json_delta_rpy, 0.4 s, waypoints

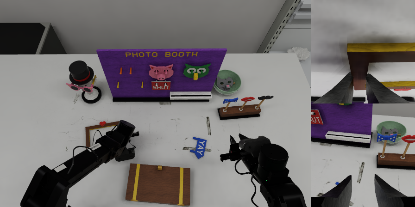R 268 -263 206, 85 16 -50, 18 -98 -1, 29. L 362 175 15, 60 12 -79, -20 98 -1, 16. Camera 5 0 908, 49 1 -87, 1 -100 -1

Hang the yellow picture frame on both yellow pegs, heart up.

{"right": {"position": {"x": -16.2, "y": 39.1, "z": -5.9}, "rotation": {"roll": 23.7, "pitch": 3.2, "yaw": 2.0}, "grip": 0.41}, "left": {"position": {"x": -4.0, "y": -4.8, "z": 33.7}, "rotation": {"roll": -3.1, "pitch": -0.1, "yaw": 0.2}, "grip": 0.00}}
